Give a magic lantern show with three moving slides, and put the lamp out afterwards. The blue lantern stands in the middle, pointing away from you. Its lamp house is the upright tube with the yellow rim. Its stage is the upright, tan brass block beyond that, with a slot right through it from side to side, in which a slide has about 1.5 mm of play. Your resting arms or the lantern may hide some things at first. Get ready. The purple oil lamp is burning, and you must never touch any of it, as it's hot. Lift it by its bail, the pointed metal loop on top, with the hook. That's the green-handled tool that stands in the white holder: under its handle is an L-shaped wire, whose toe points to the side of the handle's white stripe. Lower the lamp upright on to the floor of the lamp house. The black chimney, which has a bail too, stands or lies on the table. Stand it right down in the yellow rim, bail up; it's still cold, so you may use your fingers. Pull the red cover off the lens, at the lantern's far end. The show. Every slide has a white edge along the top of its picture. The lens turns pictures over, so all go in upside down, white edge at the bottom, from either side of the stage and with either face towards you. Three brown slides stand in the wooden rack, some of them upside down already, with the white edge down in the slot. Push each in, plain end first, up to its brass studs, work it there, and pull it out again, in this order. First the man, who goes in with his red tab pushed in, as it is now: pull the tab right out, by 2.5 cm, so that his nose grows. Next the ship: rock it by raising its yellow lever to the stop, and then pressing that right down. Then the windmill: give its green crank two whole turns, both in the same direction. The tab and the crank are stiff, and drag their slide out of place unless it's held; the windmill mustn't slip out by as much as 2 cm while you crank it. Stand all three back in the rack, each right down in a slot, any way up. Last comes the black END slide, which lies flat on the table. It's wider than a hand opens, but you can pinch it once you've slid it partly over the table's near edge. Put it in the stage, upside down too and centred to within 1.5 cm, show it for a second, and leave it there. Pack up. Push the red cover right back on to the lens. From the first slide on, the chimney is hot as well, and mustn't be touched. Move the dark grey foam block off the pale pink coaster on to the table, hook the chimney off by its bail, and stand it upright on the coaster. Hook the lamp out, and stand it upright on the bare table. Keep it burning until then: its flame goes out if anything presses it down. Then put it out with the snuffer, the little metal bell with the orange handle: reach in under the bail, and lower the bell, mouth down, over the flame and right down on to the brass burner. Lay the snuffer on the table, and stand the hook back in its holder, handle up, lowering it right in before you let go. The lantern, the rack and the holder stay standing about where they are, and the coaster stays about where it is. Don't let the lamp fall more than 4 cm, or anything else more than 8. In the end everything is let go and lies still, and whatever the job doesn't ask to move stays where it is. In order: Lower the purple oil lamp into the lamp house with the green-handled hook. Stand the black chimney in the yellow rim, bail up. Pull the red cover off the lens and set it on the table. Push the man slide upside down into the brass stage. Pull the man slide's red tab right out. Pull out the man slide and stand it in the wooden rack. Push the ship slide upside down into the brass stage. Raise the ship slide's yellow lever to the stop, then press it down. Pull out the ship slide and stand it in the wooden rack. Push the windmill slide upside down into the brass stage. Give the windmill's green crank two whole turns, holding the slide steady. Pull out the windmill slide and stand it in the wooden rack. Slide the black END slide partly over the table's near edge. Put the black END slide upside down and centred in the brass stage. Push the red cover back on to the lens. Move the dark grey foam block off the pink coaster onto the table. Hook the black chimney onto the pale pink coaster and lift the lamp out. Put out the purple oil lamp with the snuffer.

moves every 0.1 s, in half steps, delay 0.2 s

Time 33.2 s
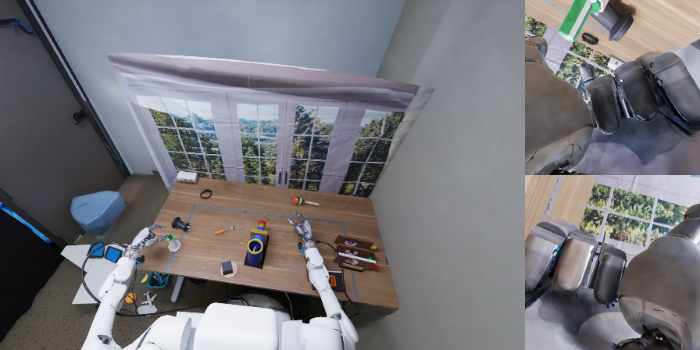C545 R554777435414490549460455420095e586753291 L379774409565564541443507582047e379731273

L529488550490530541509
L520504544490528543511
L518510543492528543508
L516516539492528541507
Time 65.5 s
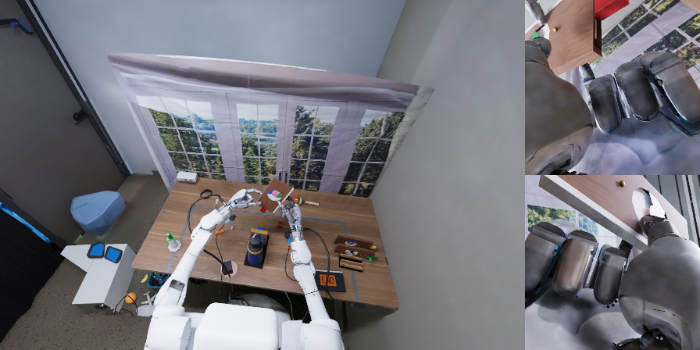C545 R531710418420448529476483404010e574759283 L509716422597502475524514596039e417750321

L500500502500500502493
L500500500500500502493
L498500500500500502493
hold
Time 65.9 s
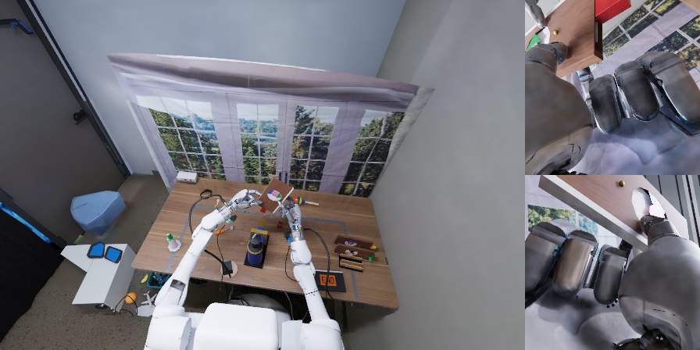C545 R531710418420448529476483404009e574759283 L510717422597502475525514596010e418750321

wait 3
R500500500500502500514
R500500500500502500510
R500500500500500500506
hold
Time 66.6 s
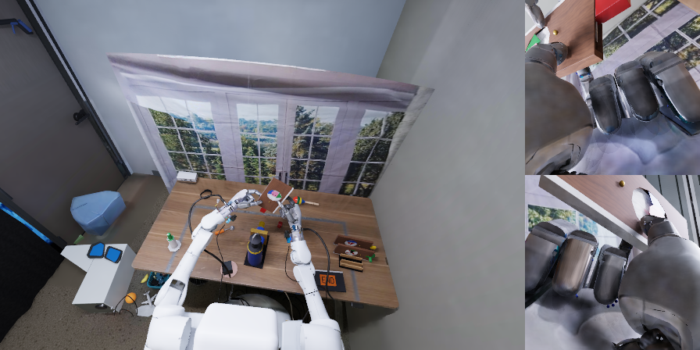C545 R531710418420449530476483404012e574759283 L510717422597503475525514596010e418750321

hold
hold
R500500500500500500517
R500500500500500500517
R500500502500500500509
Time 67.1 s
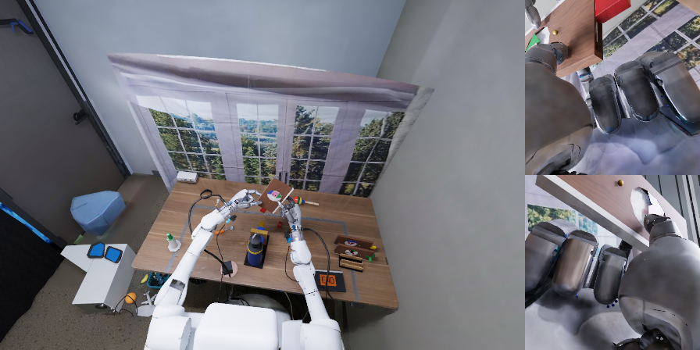C545 R531710418420448529476483404019e574759283 L510717422597503475525514596010e418750321

hold
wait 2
R512506495
R521514492
R541534486500500496500 L488504501500500504493
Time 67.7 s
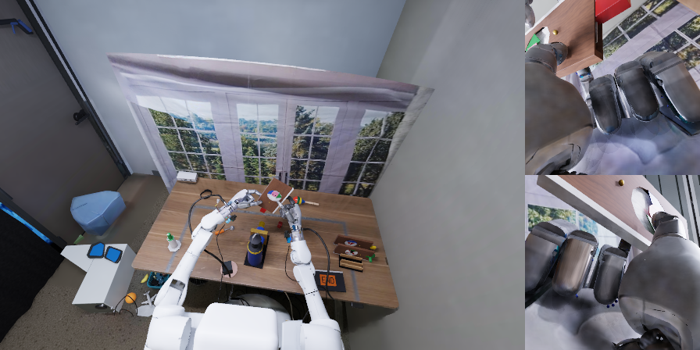C545 R531710417419448529476483404031e574759283 L510717422597503475525514596010e417750321

R550550481499500492500 L476508504501498508493
R539572484496500476500 L439524514500496522493
R517584488493498465500 L408540521501496534493
R503588492494496456500 L384550531502496540493
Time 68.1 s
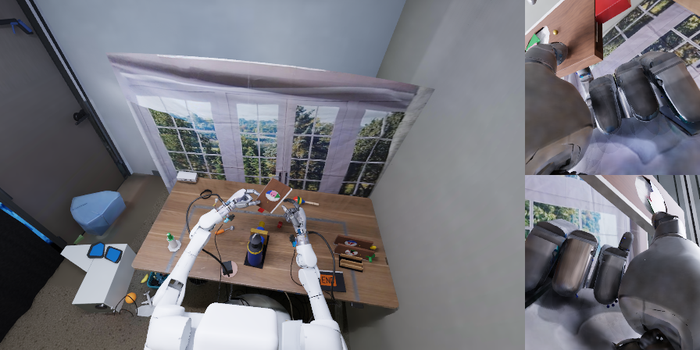C545 R537717414417452528476485404031e578758279 L507718423597507475523515596010e414749321

R497590492494496452500 L383552537502496540493
R497592492494496452500 L385556541504498540493
R495590490494496452500 L389558540506500540493
R493592491494496452500 L395568540508500539493
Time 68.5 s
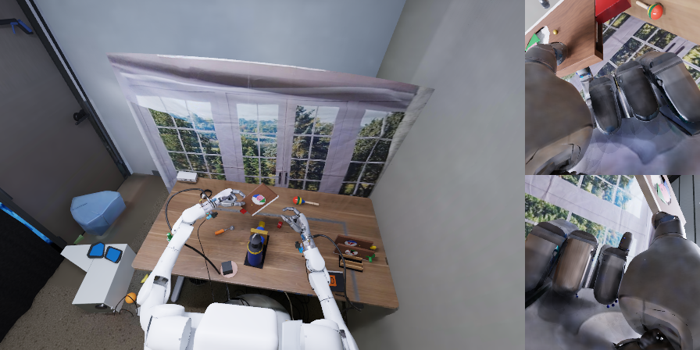C545 R537734413406481527475489404031e587754277 L486728428592532477518519597010e402741322

R493590491494494452500 L399576537510502539493
R493592491494494452500 L410590528510506539493
R491590491494496452500 L416596524512506539493
R489586491494496452500 L432606508513506537493
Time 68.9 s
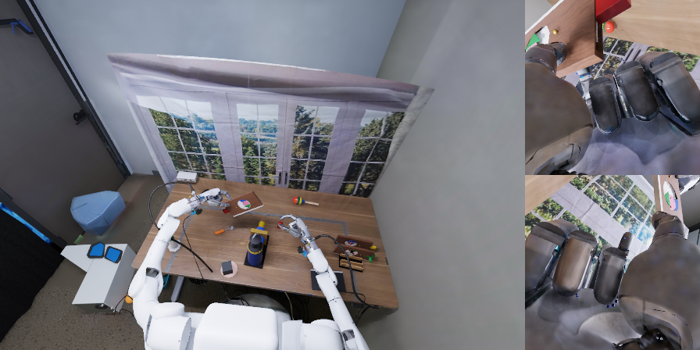C545 R536752411404515524475494403031e594750276 L466742435579558478515517598010e397733327

R489584491494494452500 L445614495515508535493
R489578491496494456500 L466622475517510533493
R489576491496494458500 L479624464517508531493
R489554493495496470500e517484512 L492616453514508523493
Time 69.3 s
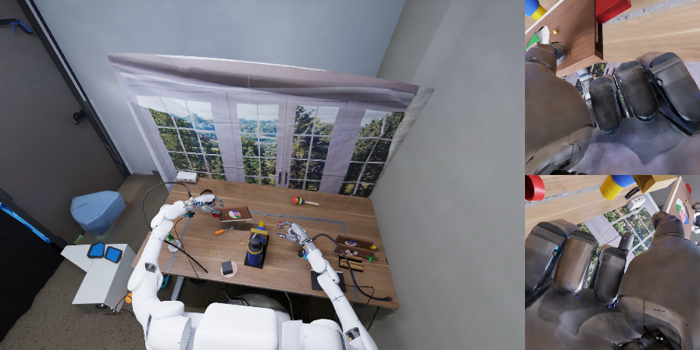C545 R534770409414548520477498403031e599746277 L454762436560578483517509598010e396730329

R493534495498498480500e513486511 L501606446512508519493
R496514498501498490500 L504576457507506513493
R498506498 L503552470505504508493
L501524486
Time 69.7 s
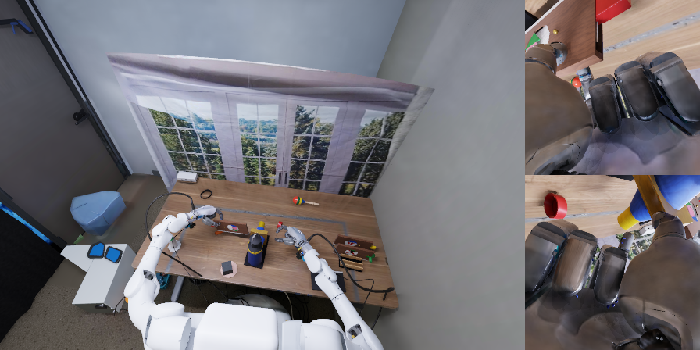C545 R533780408424563517478500402031e602743279 L452782428546588490521500598010e394733324

L499512492
L498506496
L498506498
L498506498
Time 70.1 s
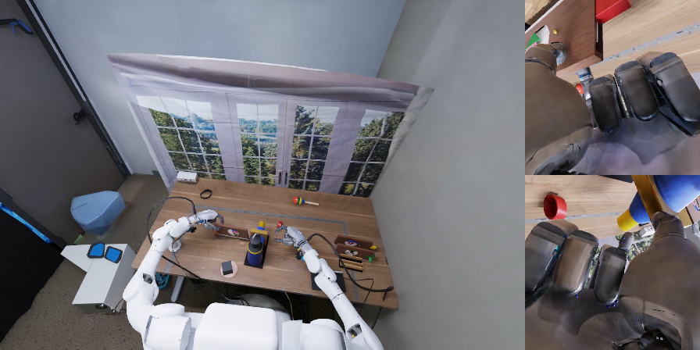C545 R533780408425564517479500402031e602743279 L453786426544589491522499598010e394734321

L498504498
L498504498
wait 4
L506500497
L512498497502498498493
L514498497
L514500495
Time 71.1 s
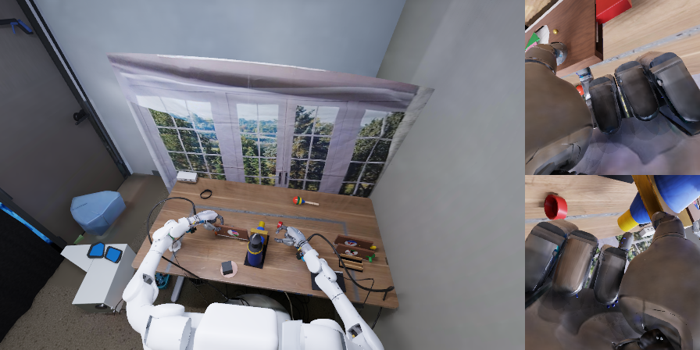C545 R533780408425564517479500402031e602743280 L453787425544589491522499598010e394734321

L514498497
L516496497
L514500499
L516506497
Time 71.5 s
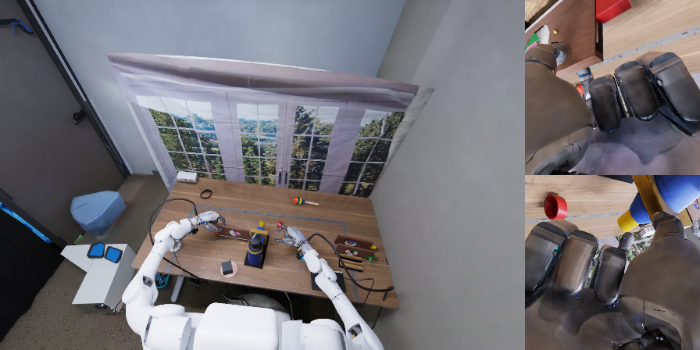C545 R533780408425564517479500402031e602743280 L456787425545589492521498598010e393735319

L514504497500498500493
L514506497
L514508495
L510506497
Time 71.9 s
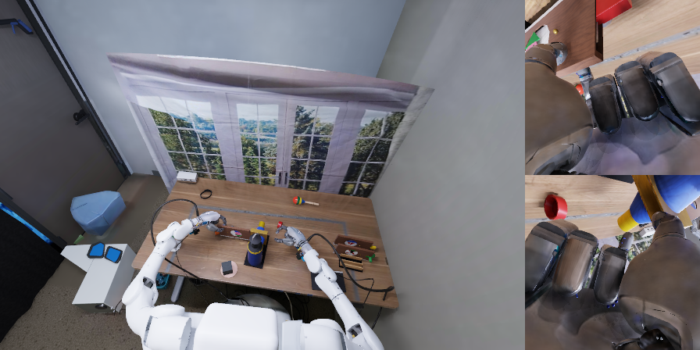C545 R533780408425564517479500402031e602743280 L457788425545589493520498598010e394736318

L512502497
L514496497500500502493
L514494497
L512492497502502502493
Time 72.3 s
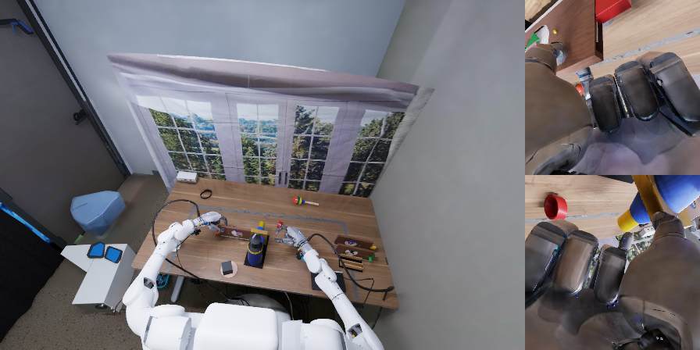C545 R533780408425564517479500402031e602743280 L459788425545589493519498598010e394737318

L508490499502502504493
L508490499
L510488499501500506493
L512488497501500508493
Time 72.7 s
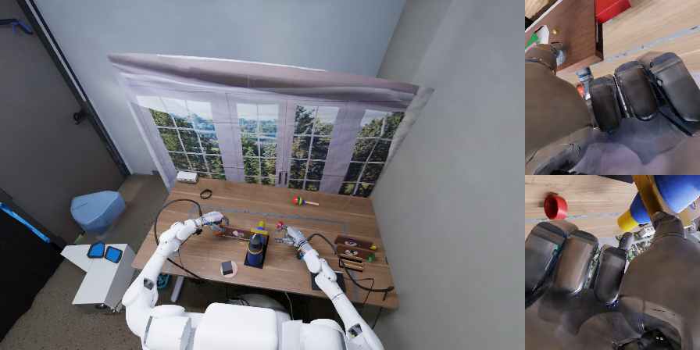C545 R533780408425564517479500402031e602743280 L461787424543590493520497598010e393737317

L512488497503500506493
L510488497502500504493
L510488497500500504493
L510488497501502506493
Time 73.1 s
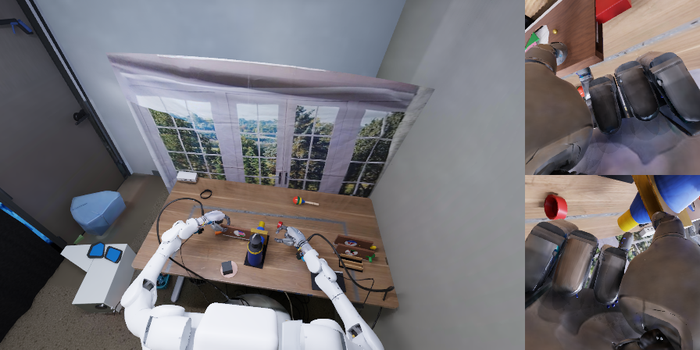C545 R533780408425564517479500402031e602743280 L463785424539592494520498598010e393737317

L508492499
L504494500
L502496498
L502498498
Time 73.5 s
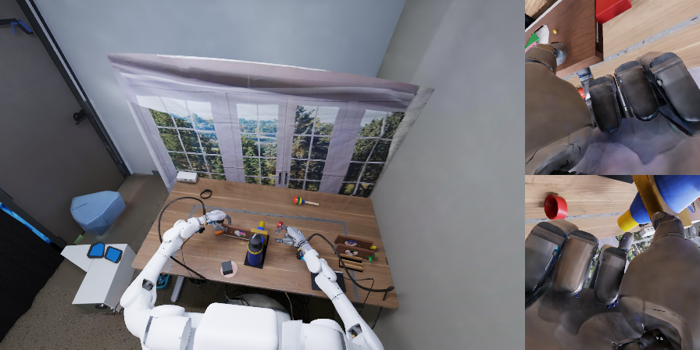C545 R533780408425564517479500402031e602743280 L464784424536593495520498598010e392736316

L502498500
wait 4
L508498497502500498493
L514498495
L516500495
L516500497500500502493
L516500497
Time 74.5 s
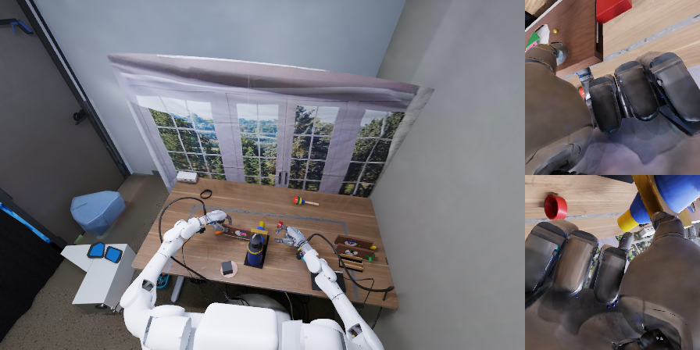C545 R533780408425564517479500402031e602743280 L465784423537593495521497598010e392737316

L516500497
L516502497
L516502495498502500493
L514502495496504500493
